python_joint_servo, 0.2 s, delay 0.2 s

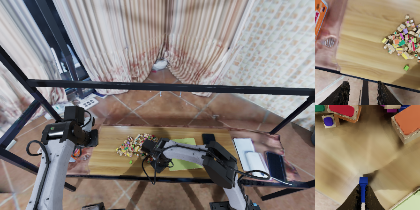R joints 57 123 89 -56 0 18, 218 21 19, -1 -1 -100, 62 -79 1, 7. L joints 6 75 83 -76 0 -1, 275 340 250, 36 4 -93, 12 -99 0, 31. Camera -48 63 843, 67 -5 -74, -6 -100 1
right.servo_j([0.988, 2.146, 1.548, -0.979, 0.000, 0.311])
right.gripper.move(0.007)
left.servo_j([0.106, 1.316, 1.449, -1.331, 0.001, -0.023])
left.gripper.move(0.031)

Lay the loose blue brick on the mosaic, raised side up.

right.servo_j([0.978, 2.015, 1.587, -1.041, 0.001, 0.282])
right.gripper.move(0.003)
left.gripper.move(0.030)
